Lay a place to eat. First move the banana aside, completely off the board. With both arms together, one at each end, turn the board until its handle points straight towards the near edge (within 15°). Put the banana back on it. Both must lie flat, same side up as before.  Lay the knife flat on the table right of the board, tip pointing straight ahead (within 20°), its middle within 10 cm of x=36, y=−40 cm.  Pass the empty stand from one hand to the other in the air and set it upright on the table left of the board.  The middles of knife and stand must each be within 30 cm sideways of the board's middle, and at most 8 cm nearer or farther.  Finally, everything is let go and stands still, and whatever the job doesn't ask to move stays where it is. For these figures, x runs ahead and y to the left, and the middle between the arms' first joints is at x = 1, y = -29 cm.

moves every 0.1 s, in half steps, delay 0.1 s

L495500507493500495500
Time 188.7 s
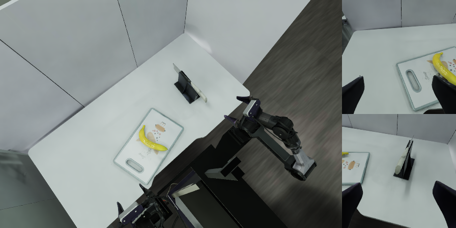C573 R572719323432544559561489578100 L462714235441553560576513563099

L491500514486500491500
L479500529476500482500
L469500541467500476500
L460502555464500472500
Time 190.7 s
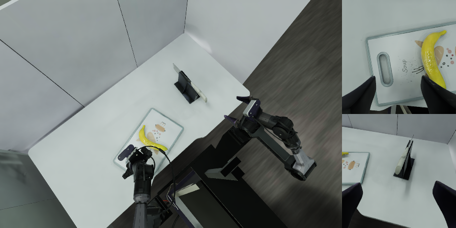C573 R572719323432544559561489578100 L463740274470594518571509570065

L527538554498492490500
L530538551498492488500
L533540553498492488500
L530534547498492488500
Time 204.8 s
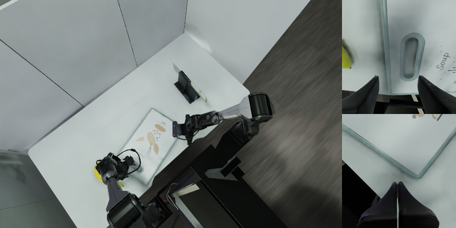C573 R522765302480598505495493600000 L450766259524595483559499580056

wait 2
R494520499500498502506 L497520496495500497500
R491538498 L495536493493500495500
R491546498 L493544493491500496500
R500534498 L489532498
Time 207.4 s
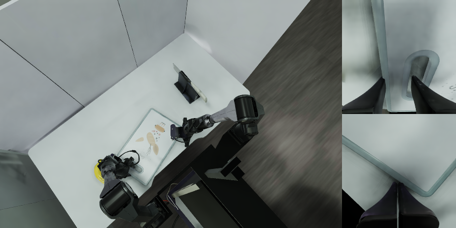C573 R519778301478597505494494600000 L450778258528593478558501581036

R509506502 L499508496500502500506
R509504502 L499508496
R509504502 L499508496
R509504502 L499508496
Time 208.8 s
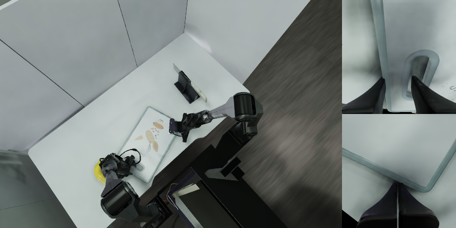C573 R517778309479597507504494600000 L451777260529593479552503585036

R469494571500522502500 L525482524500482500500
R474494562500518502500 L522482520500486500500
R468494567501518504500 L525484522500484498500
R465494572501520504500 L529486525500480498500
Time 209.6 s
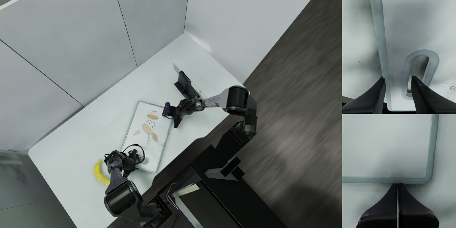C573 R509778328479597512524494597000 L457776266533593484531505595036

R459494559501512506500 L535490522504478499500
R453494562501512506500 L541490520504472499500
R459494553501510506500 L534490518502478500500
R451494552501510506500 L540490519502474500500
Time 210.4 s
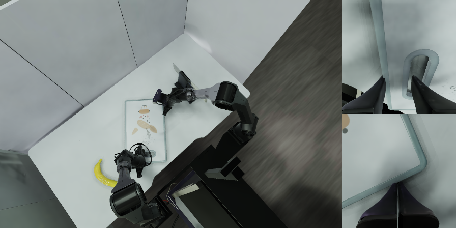C573 R496778345476596516535494593000 L467776271537593496498506600036

R423492536505502517500 L563490520504458499500
R418492530505500517500 L567490519504454499500
R414492521505498517500 L563490522504454499500
R419492512505496517500 L557488521504458499500
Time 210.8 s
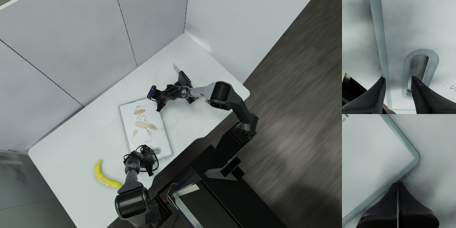C573 R485778350469593519537494593000 L476776273537593504473506596036

R438494504505496513500 L542488518506468499500
R445494499504496511500 L533490520506474501500
R450494496502496510500 L527492521506478501500
R454494495502496510500 L523492522506480501500
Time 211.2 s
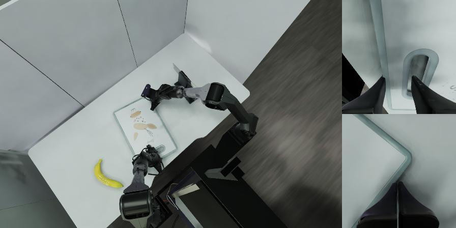C573 R476778352464591521537494593000 L483776274535593511455506589036

R460494494502496508500 L520490520506484501500
R466494494502496508500 L516492519506486501500
R470494494501496506500 L512494518507488503500
R472494493501496506500 L510498518507490503500
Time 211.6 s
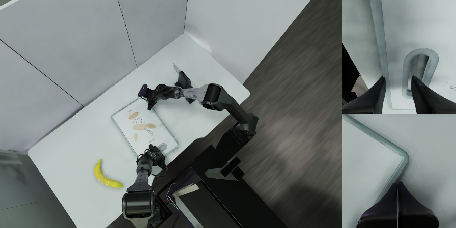C573 R471778353461589521536494593000 L486776276534593515446506584036

R472496493501498506500 L508502519507492503500
R474496493502498508500 L508504519507492503500
R478496492501498506500 L505500515507494503514
R484496489 L502496512507498503510
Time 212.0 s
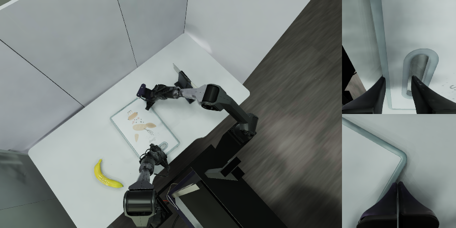C573 R469778354458588522536494593000 L488777277533593518442505581039

R487496488 L500498508505500503505
R490496490 L499498504
R490496490 L499498504
R490496490 L496498503
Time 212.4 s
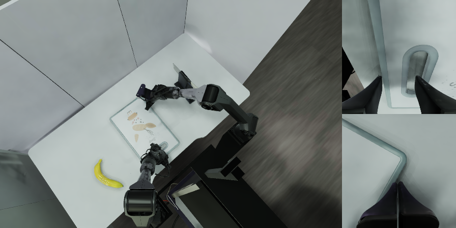C573 R468778353458588522535494593000 L489777278532593519442503581047

R490496492 L496498503
R495496493
R497496496
hold
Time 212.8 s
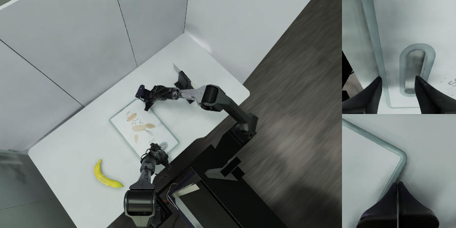C573 R467778352457588522535494594000 L488777279531593520441502581047

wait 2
R503484504500500500490 L500482500
R507470507 L500464500
R518444511500500500540 L491448496500504502517
R531418514500502500540 L484436491499508504517
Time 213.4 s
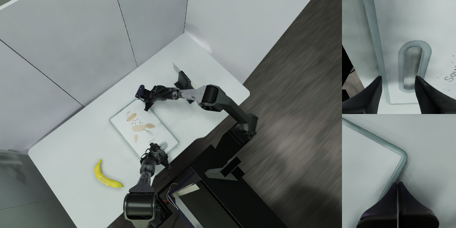C573 R467776352457588522534494594005 L488774279530593521441500581051

R552416516500504498540 L467452480497516507509
R568426513499506494540 L449472471496522511500
R578438515498508492535 L443488468496528513500
R584442514500508492519 L440492467497530515500
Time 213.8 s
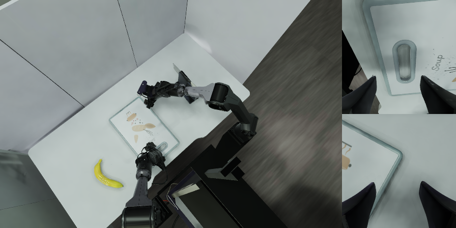C573 R473764352457587522535494593068 L482766277528594520448497586063

R586442514501510494505 L440496463495532515500
R586442514501510496500 L441498461495532515500
R566458515501508496500 L459500467494524511500
R566458515501508496500 L459498467496524511500
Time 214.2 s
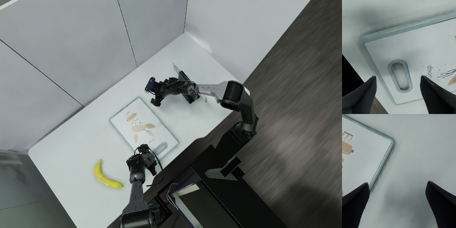C573 R483754351459588523538494592079 L473765274523596516463494593063

R572454514504508497500 L453498467496526511500
R582446514504510497500 L444498462496530513500
R564458516504508497500 L459498469496522509500
R566460513504510497500 L461498469494524509500
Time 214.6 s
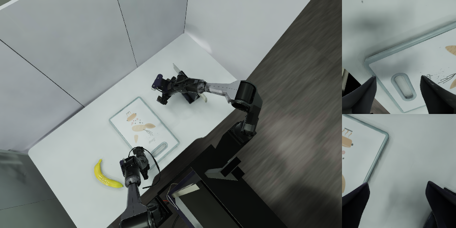C573 R492746352459588525541493591079 L465764270518598513476491597063

R574456512504510499500 L455498466494526511500
R584450512504512499500 L446496464494530513500
R566460513504510499500 L458496472496522511500
R566460513504510501500 L458496472496522511500
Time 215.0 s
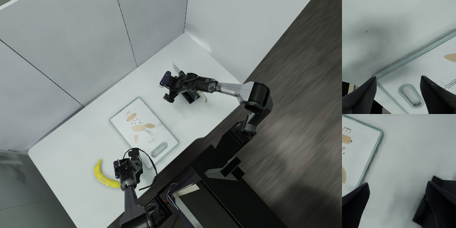C573 R501739352459587528545493589079 L458763267513599510489491599063

R574456512504510501500 L453496470498524511500
R584448512507512503500 L444496466496530513500
R565462512504510501500 L460496471496524511500
R567462511505512503500 L458496472496524511500
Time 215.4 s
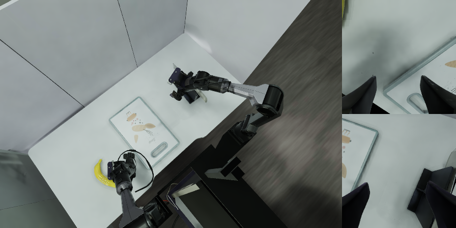C573 R510731352457585532549492587079 L450762263507599509502491600063

R573460510507512505500 L451494471496524511500
R584450510507514507500 L443494468496528513500
R565462512507512505500 L457494476498522511500
R565462510507512505500 L455492478498524511500
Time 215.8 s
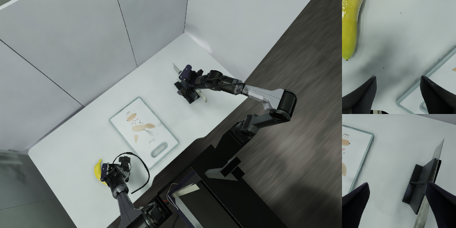C573 R519723352454581536554492584079 L443762259502600507516493599063

R571460508507514507500 L448492476498526513500
R583452508510516508500 L440490473499530515500
R567464509507514505500 L453492481500522512500
R567464509507514507500 L449494481500522512500
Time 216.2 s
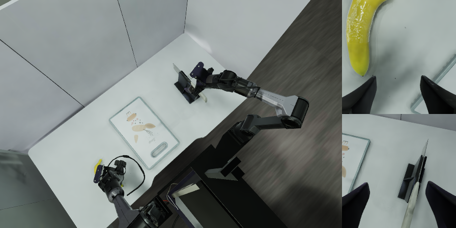C573 R528715352452576542559493581079 L437761255498600506529495595063

R571460508510516508500 L443494479501524514500
R581452508511518512500 L434492476499528516500
R565466508508514509500 L450494483498522513500
R564466506509516506500 L452496483498522513500
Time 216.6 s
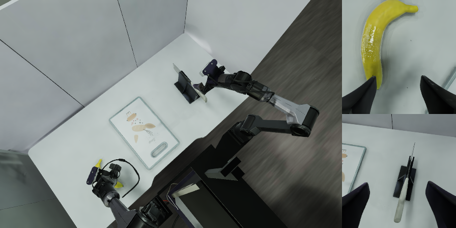C573 R537707353449570550565493576079 L430759252492599508542496591063

R562468504507514507500 L451496481500522512500
R562466504508516509500 L449496479500522512500
R558472505508516509500 L454496485500518510500
R547480503505512505500 L463498489502514508500
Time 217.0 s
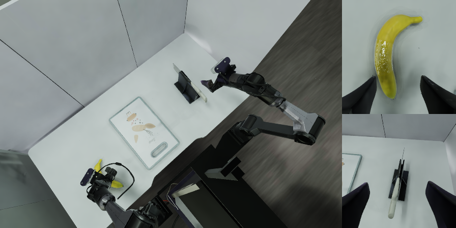C573 R545701354448564557571494571079 L424759249487599508553500585063

R541486502505510503500 L468498492501510506500
R535490503502510502500 L472498493501508506500
R529492500502508502500 L475498495501506504500
R527494501502508502500 L477498496501506504500
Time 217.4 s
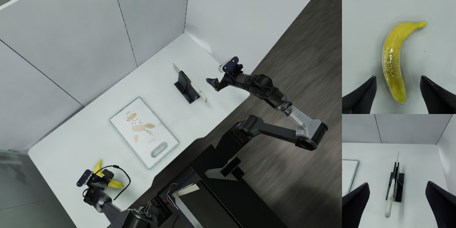C573 R550697354449560561574495567079 L420759247484598509559502581063

R527494501502508502500 L477498496503504504500
R527494503502508502500 L479498496503504504500
R527494503500508502500 L479498496503504504500
R523500504500506500500 L484500499
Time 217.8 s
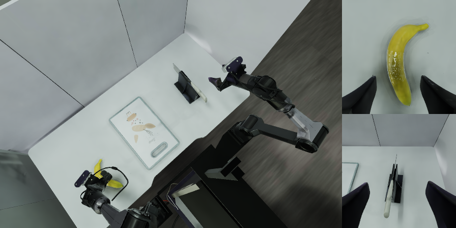C573 R552695354449558564576495565079 L418758246483598510562503578063

R516502501 L486500501
R512504500 L490500502
R510506500 L490500502
R510506500 L491500504
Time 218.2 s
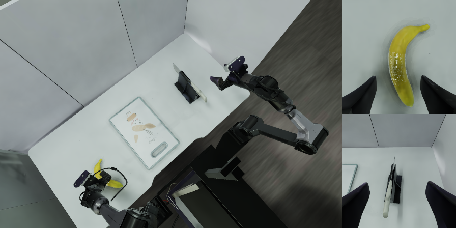C573 R553694354449557564576496564079 L417758246482598510564504577063

R510506500 L493500504
R508504500 L494500501
R506504501 L496500501
R504502501
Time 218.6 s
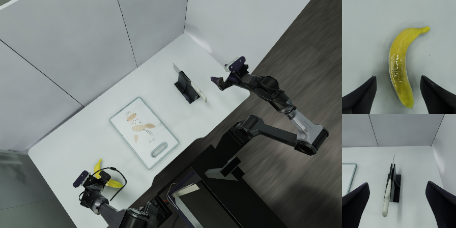C573 R554695354450558564577496564079 L416758246482598511563503578063

hold
hold
hold
hold
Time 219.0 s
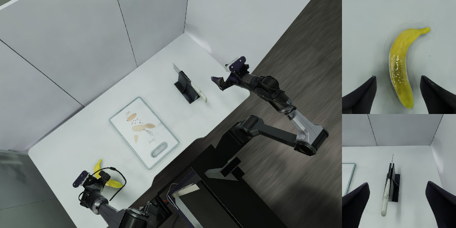C573 R555695354450558565577495564079 L416758246482598511563503578063

L493524504
L487550509
L482572512500502500500
L482584514
L492564510
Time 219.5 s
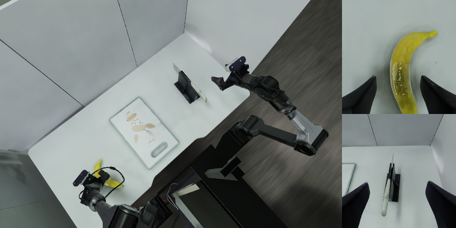C573 R555695354450558565577495564079 L413766247482598511562503578063

L497546507
L501534506
L505524505500504500460
L509514504500504498460
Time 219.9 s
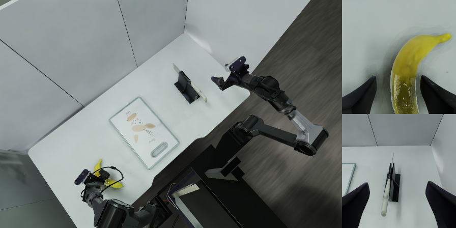C573 R555695354450558565577495564079 L410774248481598511562503578056

L511506502500504498471
L513506502498502498485
L510506500498502498486
L512506500498502498486
